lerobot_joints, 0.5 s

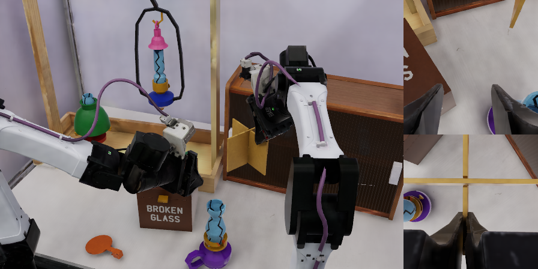R joints 16 85 96 -61 -24 -28, 326 -153 293, 43 56 -71, 79 -61 1, 4. L joints -68 80 51 5 -43 -19, 246 -17 210, 88 -37 -31, -38 -93 4, 44. Camera -545 -301 884, 79 26 -55, 31 -95 0
{"right_j1.pos": 15.6, "right_j2.pos": 85.4, "right_j3.pos": 95.6, "right_j4.pos": -60.8, "right_j5.pos": -24.4, "right_j6.pos": -27.5, "right_grip.pos": 4, "left_j1.pos": -68.2, "left_j2.pos": 79.8, "left_j3.pos": 50.8, "left_j4.pos": 4.7, "left_j5.pos": -42.5, "left_j6.pos": -19.0, "left_grip.pos": 52}

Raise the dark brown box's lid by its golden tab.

{"right_j1.pos": 15.6, "right_j2.pos": 85.4, "right_j3.pos": 95.6, "right_j4.pos": -60.8, "right_j5.pos": -24.4, "right_j6.pos": -27.5, "right_grip.pos": 0, "left_j1.pos": -74.9, "left_j2.pos": 84.4, "left_j3.pos": 58.1, "left_j4.pos": -31.2, "left_j5.pos": -62.9, "left_j6.pos": -59.7, "left_grip.pos": 52}
